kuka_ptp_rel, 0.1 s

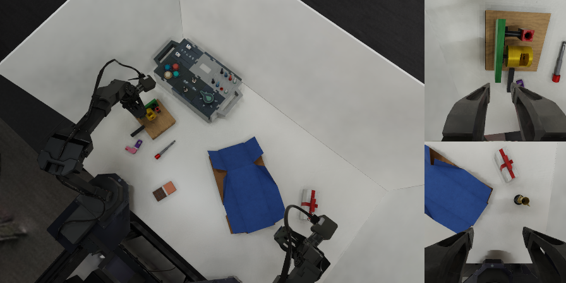R joints 1 -22 18 -2 78 2, 298 -290 346, 26 0 -97, 2 -100 1, 67. L joints 24 7 27 -3 56 36, 314 428 138, 0 -3 -100, -19 -98 3, 27. Camera 205 -39 1269, 17 13 -98, 64 -77 1

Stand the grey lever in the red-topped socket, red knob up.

L: PTP_REL {A1 -0.61, A2 -0.30, A3 0.41, A4 -0.03, A5 -0.08, A6 -0.37}
L: GRIP(30.3)
